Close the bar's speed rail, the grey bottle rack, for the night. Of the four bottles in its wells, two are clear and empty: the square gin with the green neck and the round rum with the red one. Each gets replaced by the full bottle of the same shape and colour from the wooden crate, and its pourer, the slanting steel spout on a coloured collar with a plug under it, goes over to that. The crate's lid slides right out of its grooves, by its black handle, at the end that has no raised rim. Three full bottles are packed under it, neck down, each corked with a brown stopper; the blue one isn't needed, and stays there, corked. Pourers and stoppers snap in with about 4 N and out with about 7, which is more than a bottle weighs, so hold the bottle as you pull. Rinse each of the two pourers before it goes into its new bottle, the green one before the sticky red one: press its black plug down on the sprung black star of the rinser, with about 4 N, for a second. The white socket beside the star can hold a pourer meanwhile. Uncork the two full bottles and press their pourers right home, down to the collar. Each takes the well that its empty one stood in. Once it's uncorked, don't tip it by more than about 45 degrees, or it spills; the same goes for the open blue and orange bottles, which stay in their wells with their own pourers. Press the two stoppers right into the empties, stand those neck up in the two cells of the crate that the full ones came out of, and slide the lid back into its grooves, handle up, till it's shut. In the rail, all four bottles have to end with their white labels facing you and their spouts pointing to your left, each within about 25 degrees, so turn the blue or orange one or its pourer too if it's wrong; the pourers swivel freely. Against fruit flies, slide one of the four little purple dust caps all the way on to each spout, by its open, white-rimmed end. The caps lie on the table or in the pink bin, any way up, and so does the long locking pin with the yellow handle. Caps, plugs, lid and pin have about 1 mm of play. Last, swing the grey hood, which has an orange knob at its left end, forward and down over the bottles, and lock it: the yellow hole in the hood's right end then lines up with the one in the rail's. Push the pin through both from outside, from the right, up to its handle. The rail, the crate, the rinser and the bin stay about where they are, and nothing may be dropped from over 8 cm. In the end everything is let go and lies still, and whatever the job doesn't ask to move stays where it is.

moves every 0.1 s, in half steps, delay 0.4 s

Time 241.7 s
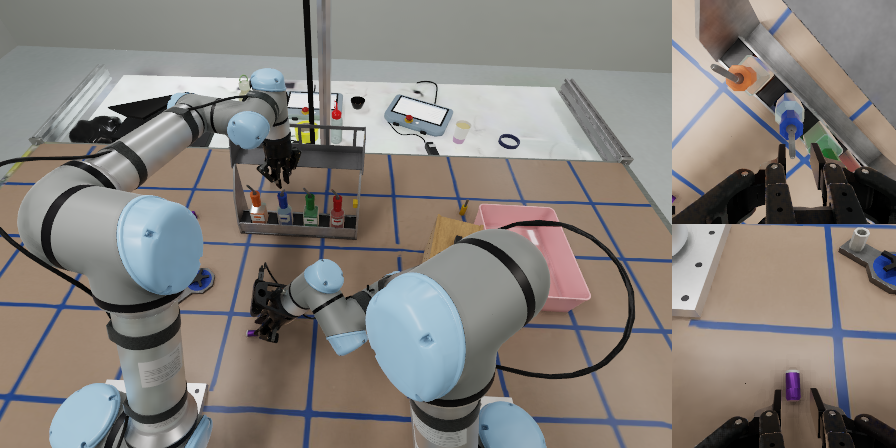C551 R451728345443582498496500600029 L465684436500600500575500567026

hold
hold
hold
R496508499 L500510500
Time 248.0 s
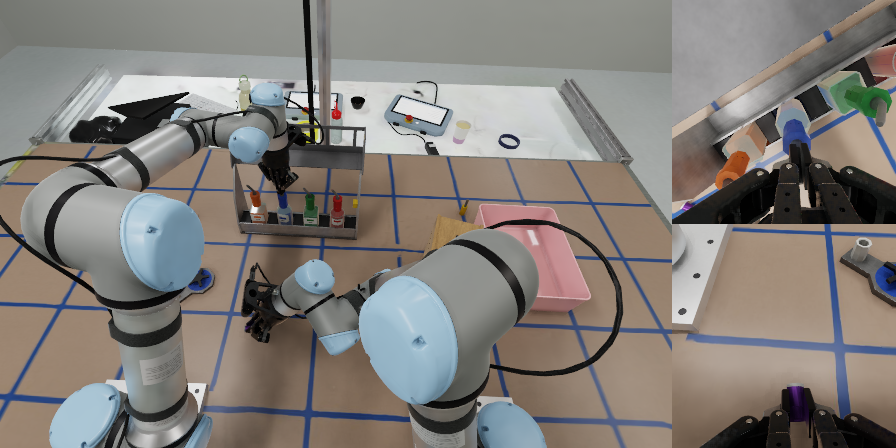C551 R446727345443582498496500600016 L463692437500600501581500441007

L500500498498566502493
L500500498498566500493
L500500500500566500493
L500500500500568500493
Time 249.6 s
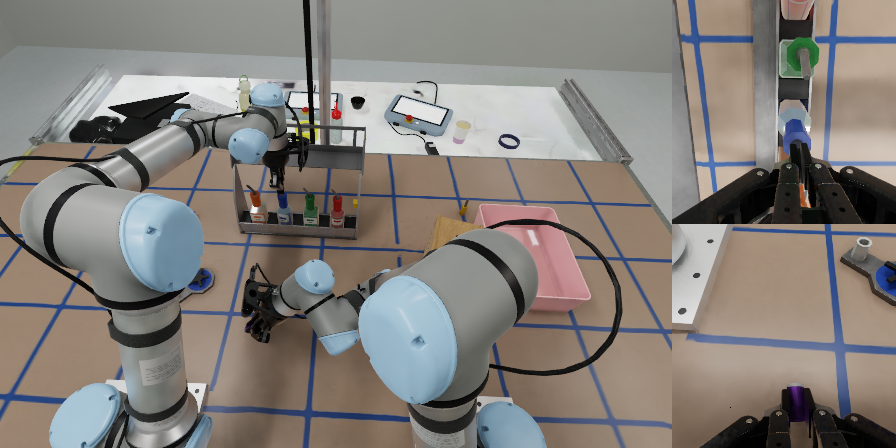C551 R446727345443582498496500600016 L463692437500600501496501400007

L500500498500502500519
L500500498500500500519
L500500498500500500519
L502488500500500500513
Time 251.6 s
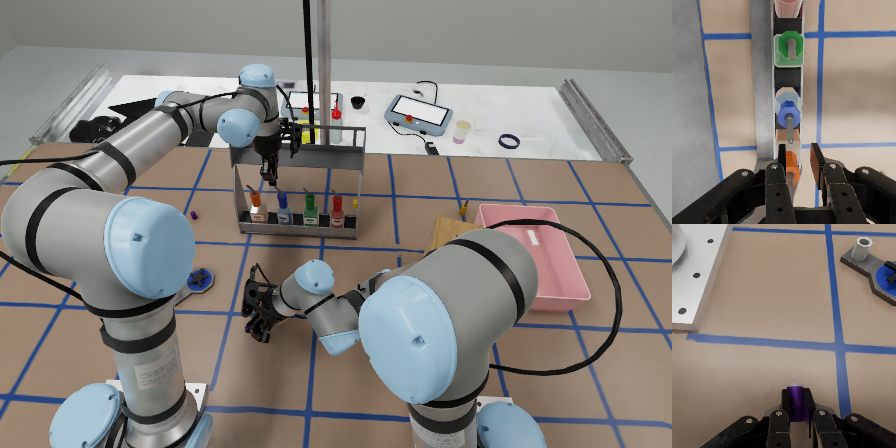C551 R446727345443582498496500600016 L459681436500600500494500400026

L470456491
L470456491
L470456491
L479466494
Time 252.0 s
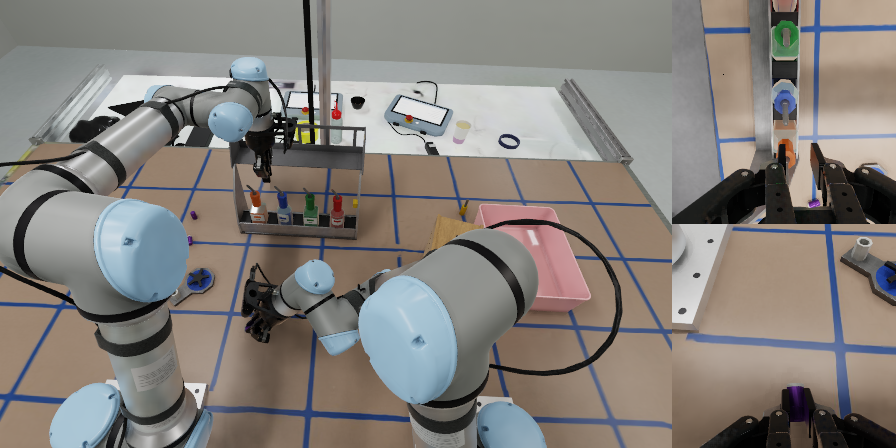C551 R446727345443582498496500600016 L455676435500600500494500400026

L485474495
L491482498
L496488499
L498490500
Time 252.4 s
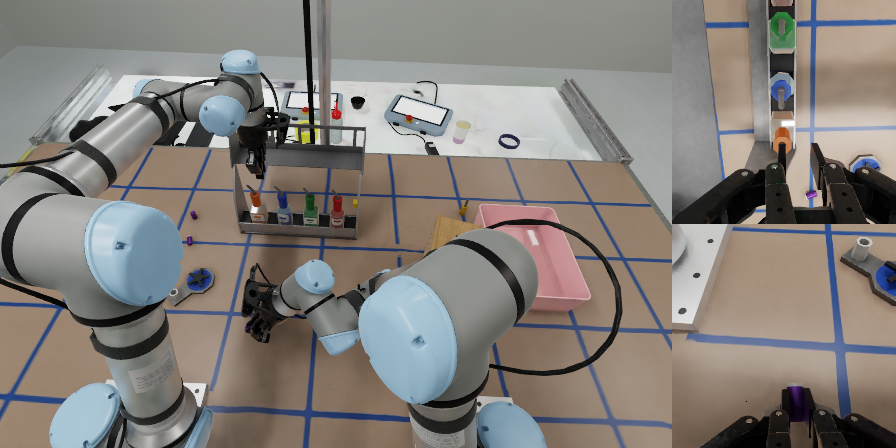C551 R446727345443582498496500600016 L451672433500600500494500400026

L500492500
L500492500
L500494500
hold
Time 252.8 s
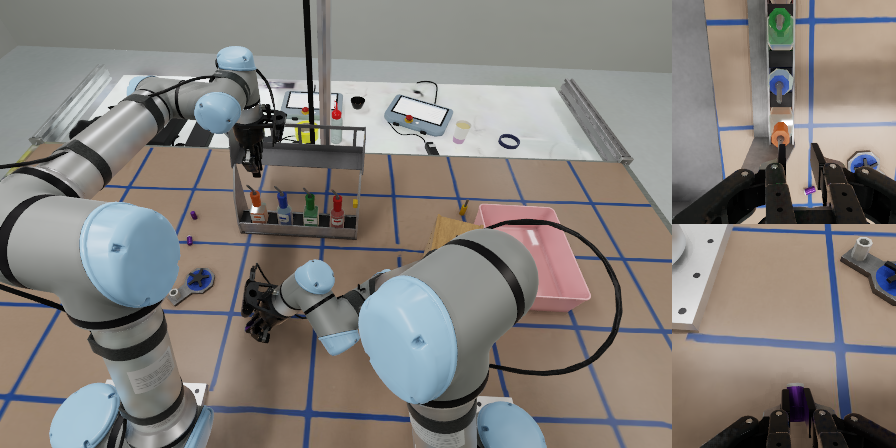C551 R446727345443582498496500600016 L450670433500600500494500400026

hold
hold
hold
hold
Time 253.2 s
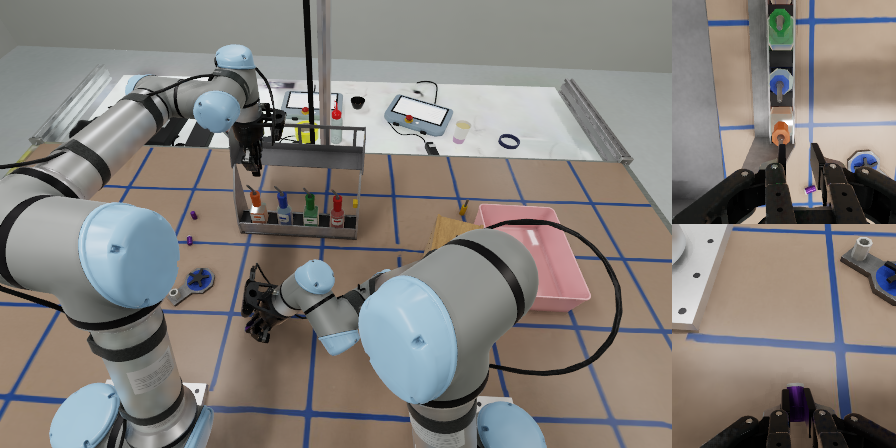C551 R446727345443582498496500600016 L450669433500600500494500400026

L494506501
L476520502494502499500
L447542508487504496500
L408568509480508491500
L372598510471510487500
L336620506466512480500
L306636497462512472500
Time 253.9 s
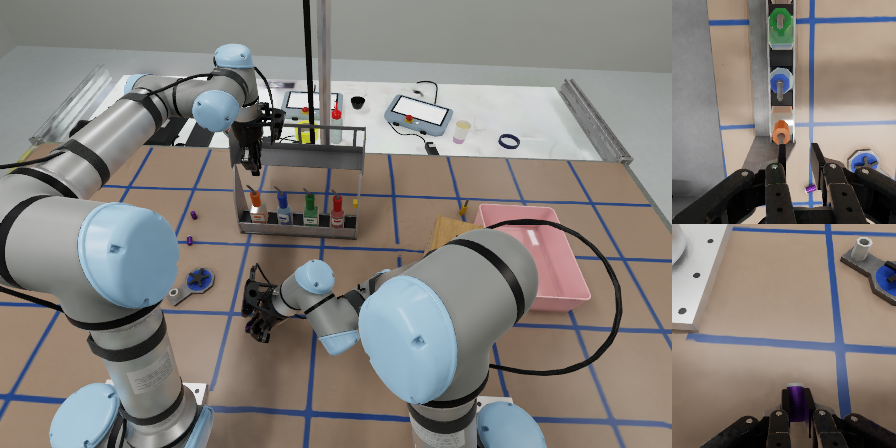C551 R446727345443582498496500600016 L449669433500600500494500400026

L283648483461512463500
L328616483470508469500
L319620468471508463500
L311624456473506454500
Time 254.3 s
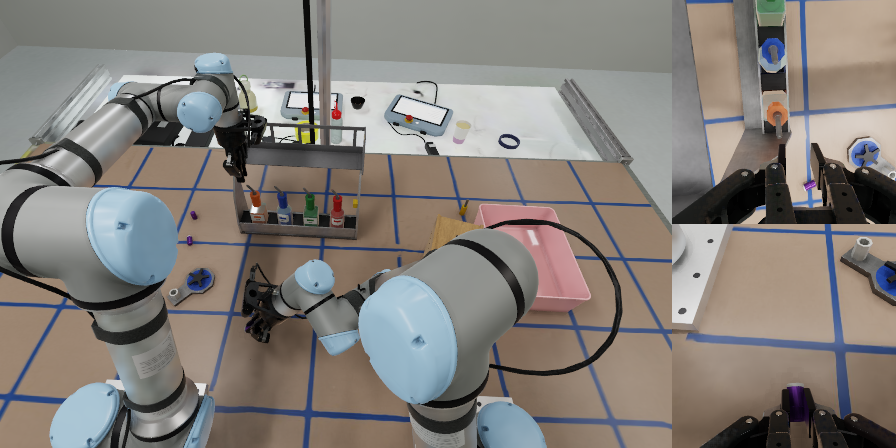C551 R446727345443582498496500600016 L435679435505599490490490401026

L292632441477504443500
L334606447483502452500
L329606436488500447500
L332602425493498442500
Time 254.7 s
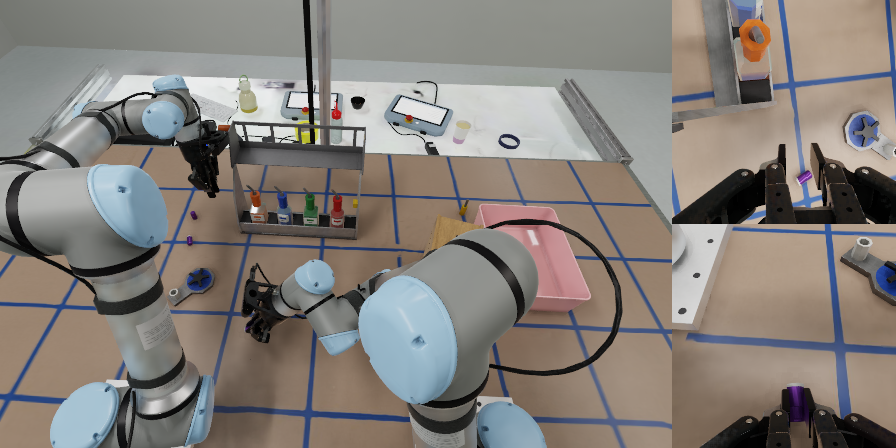C551 R446727345443582498496500600016 L414692434516596477484479403026

L323604413498494435500
L324602405506490432500
L333596401512486431500
L350584404517484436500
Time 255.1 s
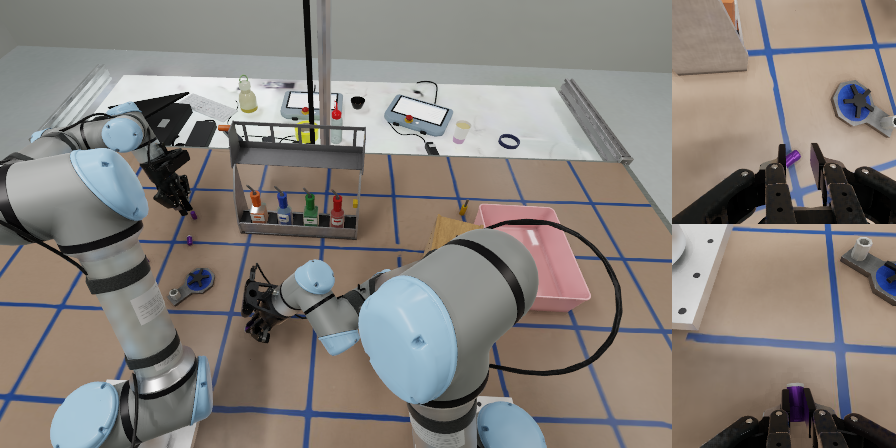C551 R446727345443582498496500600016 L392706428534588468477475406026

L369572410520482443500
L392560420520482452500
L417546434519484462500
L440534450515486471500
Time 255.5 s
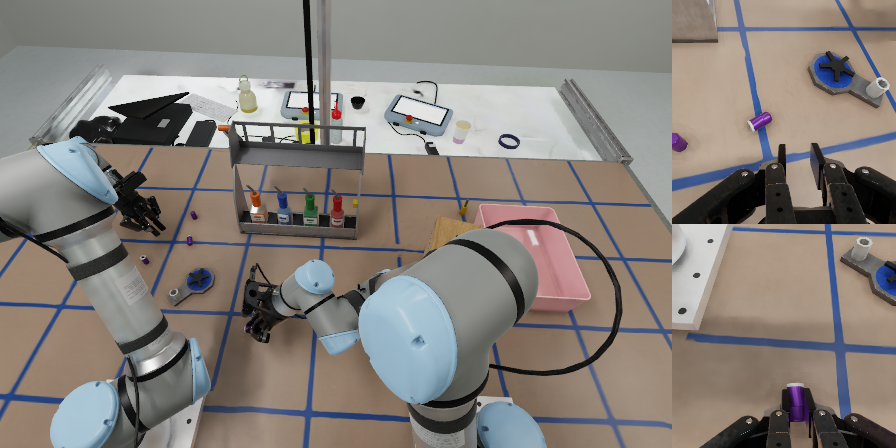C551 R446727345443582498496500600016 L370718418557576469474481405026

L464522468509492482500
L480514481506494489500
L492510489503498493500
L497506494
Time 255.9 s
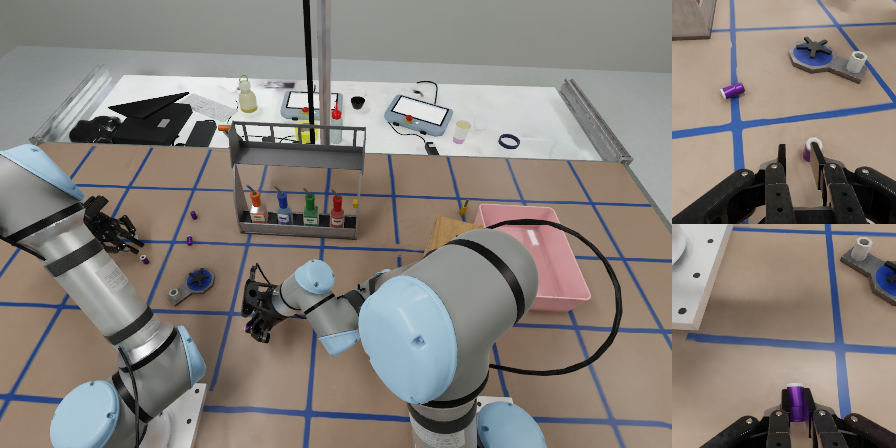C551 R446727345443582498496500600016 L354726407576562480478496402026

L501506496
L502504498
L502504498
hold
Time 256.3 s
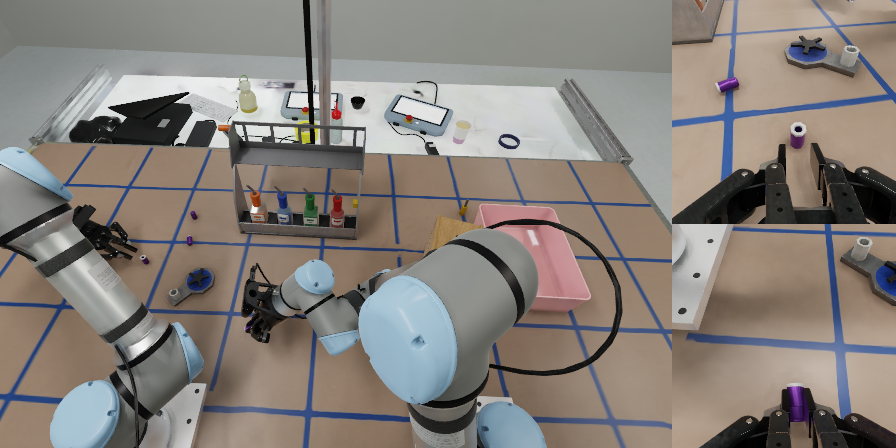C551 R446727345443582498496500600016 L350728404580558485481500402026

hold
hold
hold
hold
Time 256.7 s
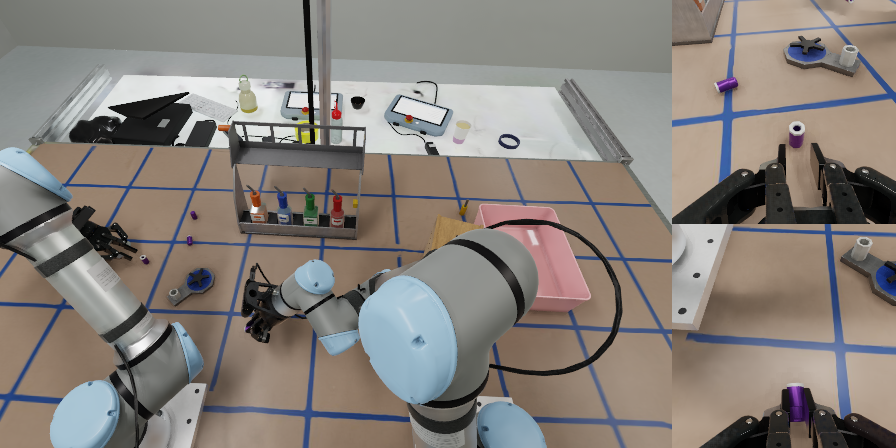C551 R446727345443582498496500600016 L350728404580557485481501402026

hold
L506504499500496500500
L514508497500492500500
L516510497500492500500
L518510497500492502500
L518510497500492502500
L518510497500494502500
L514508497
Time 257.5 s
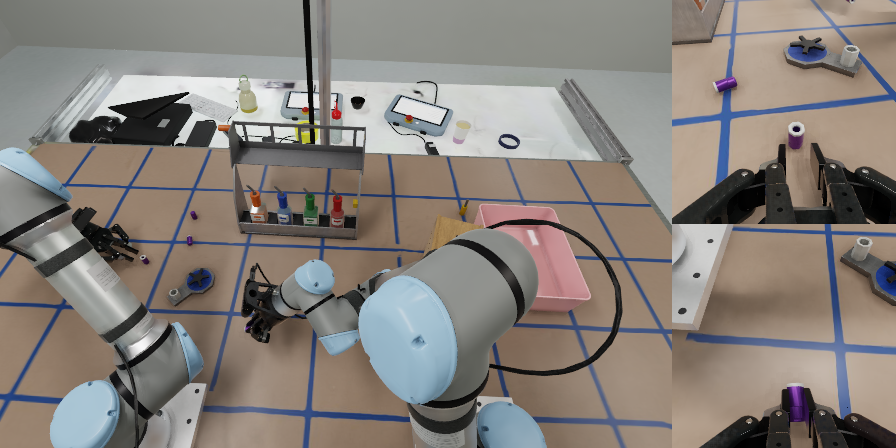C551 R446727345443582498496500600016 L351729403581557485482500402026

L514508497
L512506498
L512506500
L512506500
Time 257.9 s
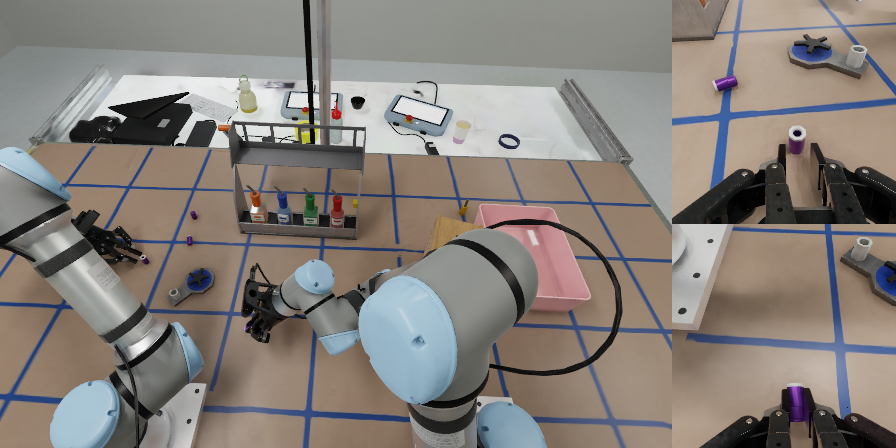C551 R446727345443582498496500600016 L353731403581557488485500401026

L512506500
L510504500
L508502501
L508502501
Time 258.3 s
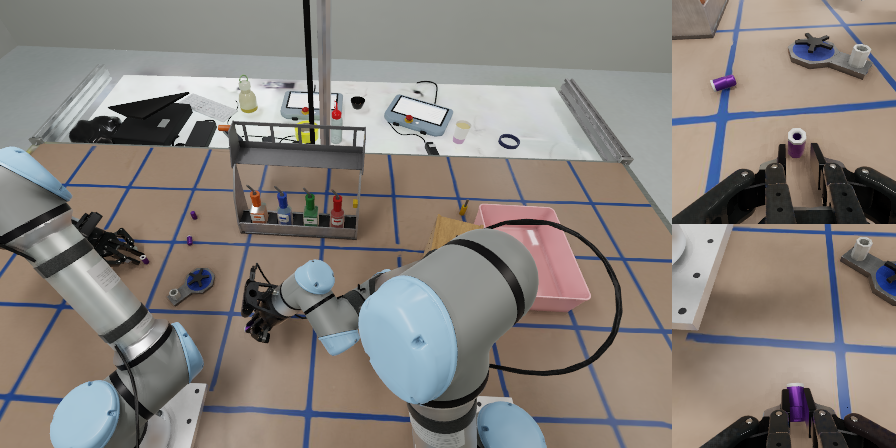C551 R446727345443582498496500600016 L355732402581557489486500401026

L506502501
L506502501
L504500501
L502500502
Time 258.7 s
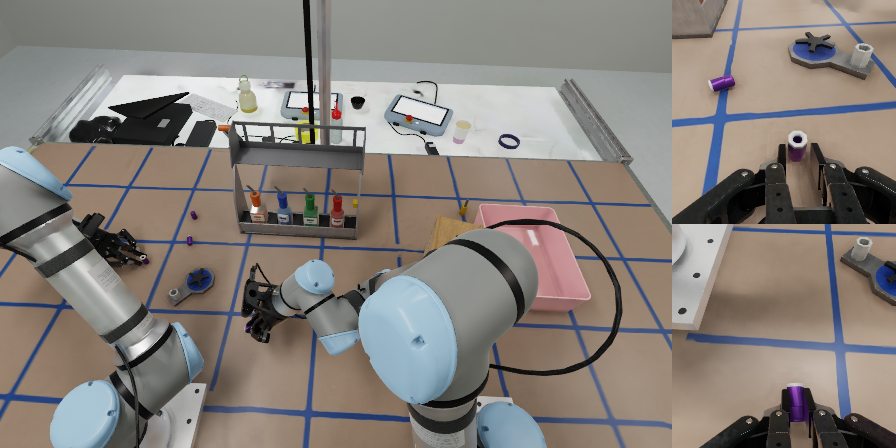C551 R446727345443582498496500600016 L356733402581557489486500401026

L502500502
hold
hold
L500498500500500500475
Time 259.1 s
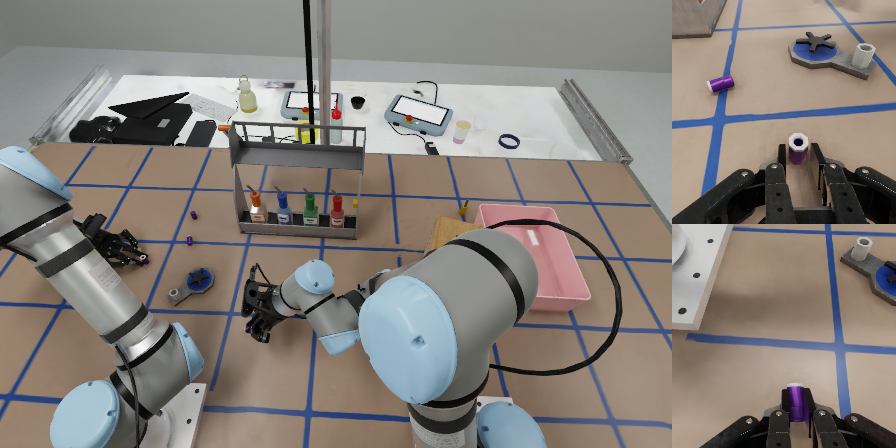C551 R446727345443582498496500600016 L357734402581557489486500401026

L500500500500500500475
L500500500500500500475
hold
L500492500500500500484
L500484500500500500484
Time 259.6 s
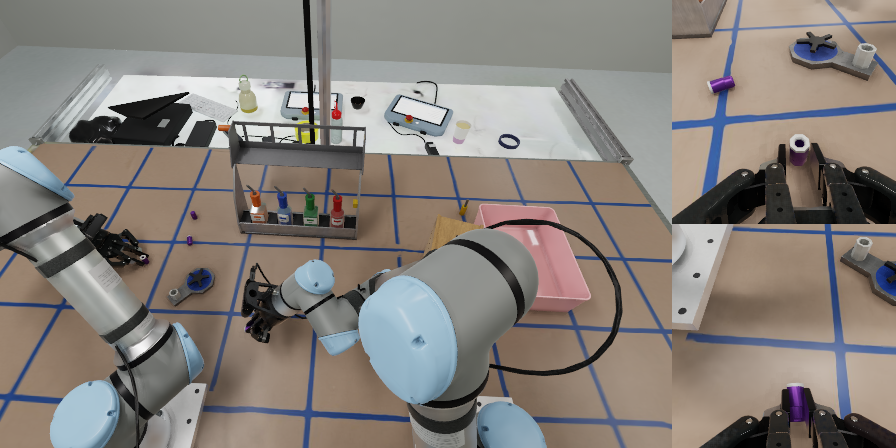C551 R446727345443582498496500600016 L357734402581558489486500401026

L500484500500500500484
L500488500
L498492500
L498496500
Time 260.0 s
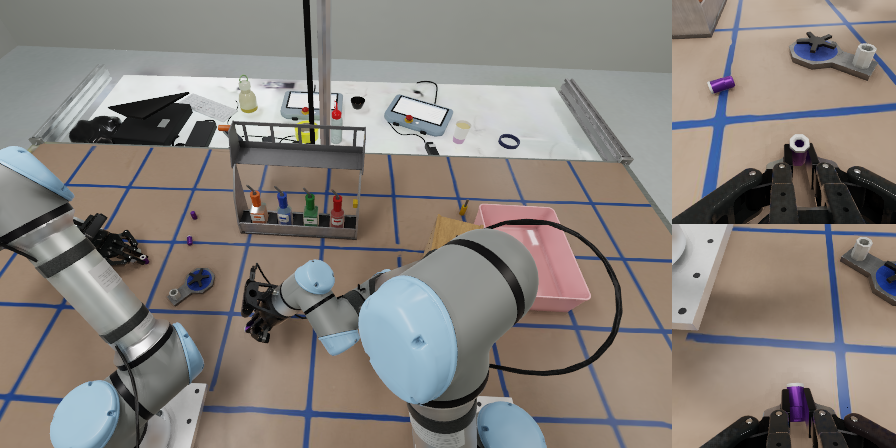C551 R446727345443582498496500600016 L357734402581558489486500401016

hold
hold
hold
hold
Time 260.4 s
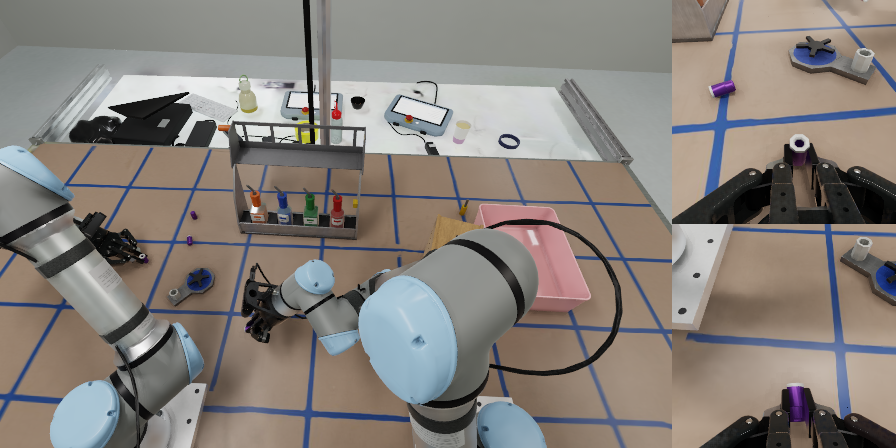C551 R446727345443582498496500600016 L358732402581558489486500401016

R501500504502498500490
R501498508504494499490
R501498514506492499490
R502496522510488498490
R502496530512484498490
R503494536516480497490
R502492542518476499490
R503492548522472498490
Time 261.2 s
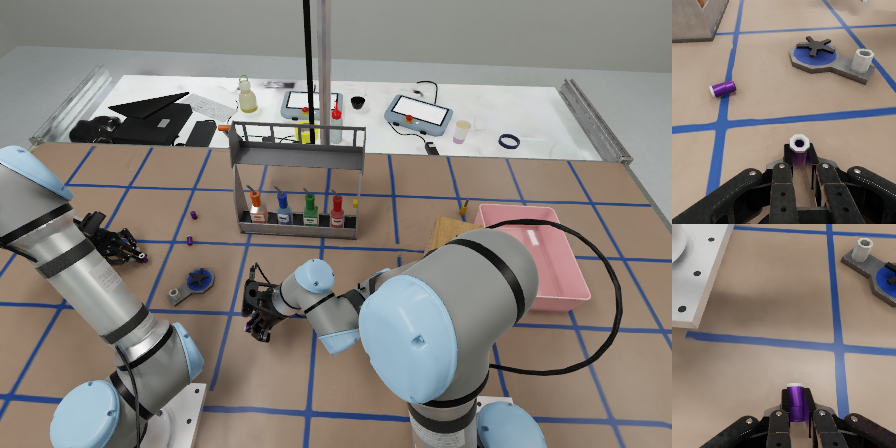C551 R446727346443582498494498600016 L357732402581558489486500401016

R504490554524468498490
R507490560526466497490
R508488566528462495490
R509488570529460495490
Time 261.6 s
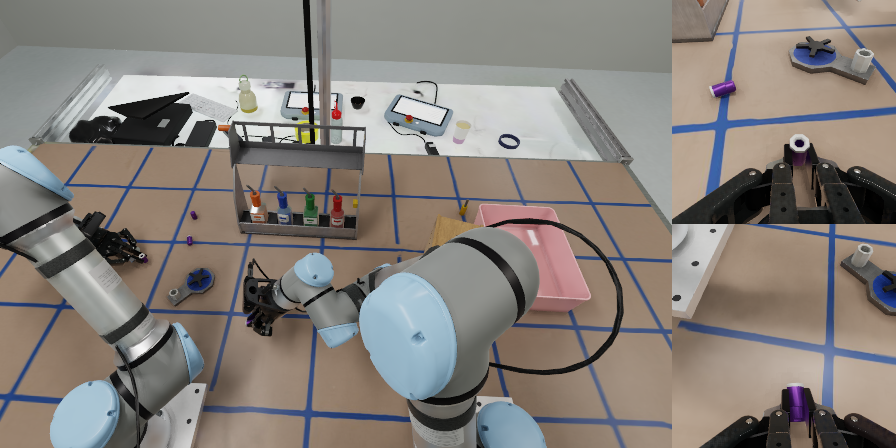C551 R447727349444583498486492599016 L357732402581558489486500401016

R512486573531456494490
R512484577533452494490
R515482581535450493490
R517480582537448493490
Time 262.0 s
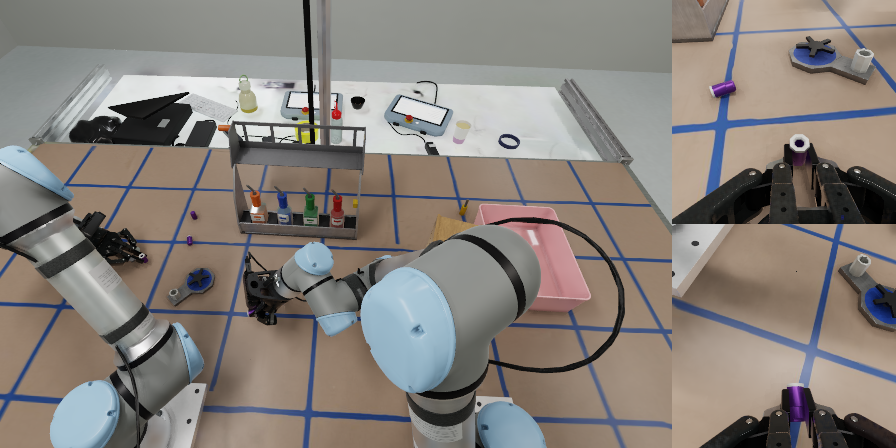C551 R447725356445583499472482594016 L357732402581558489486500401016

R520478586537446493490
R522478587537444491490
R525476591539440491490
R527474591539438491490
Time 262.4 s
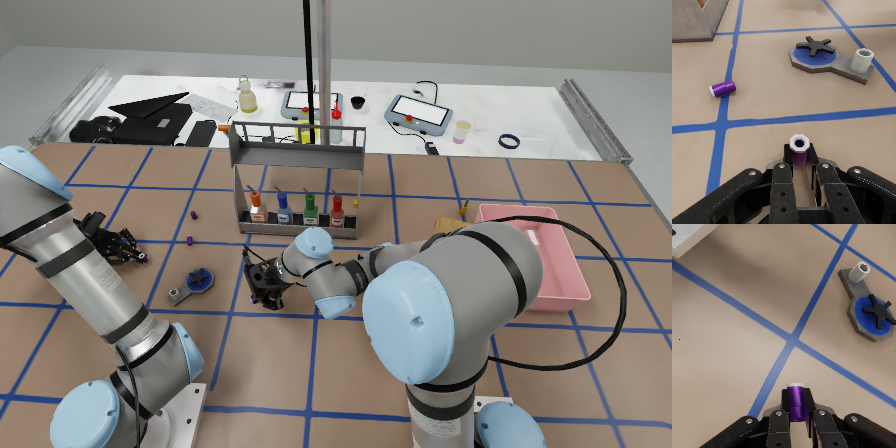C551 R449723365447585501454470584016 L357732402581558489486500401016

R531472592539436491490
R533470591539436491490
R538468593539434491490
R540466592539432491490
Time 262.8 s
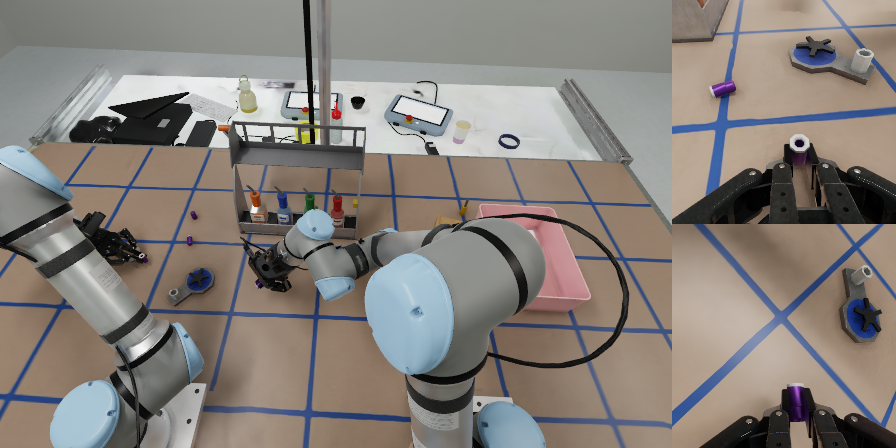C551 R451720376449586502436460565016 L357732402581558489486500401016

R541466592539432489490
R545464589539430489490
R547462589537430489490
R551462586537430489490
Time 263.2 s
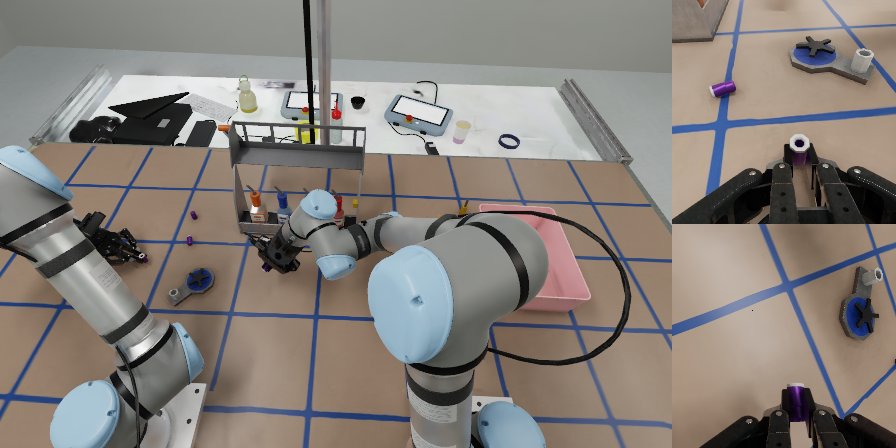C551 R454716386451587503422454542016 L357732402581558489486500401016

R552460584535430490490
R554458582535430490490
R555458579535430490490
R557458577533430490490
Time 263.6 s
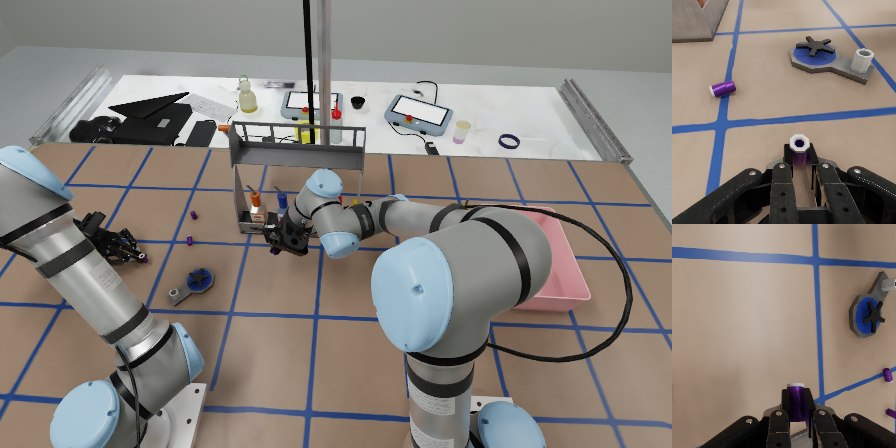C551 R460711398454589504411454506016 L357732402581558489486500401016

R559458575533430490490
R560456570531430490490
R559456568531430490490
R561456564529432491490
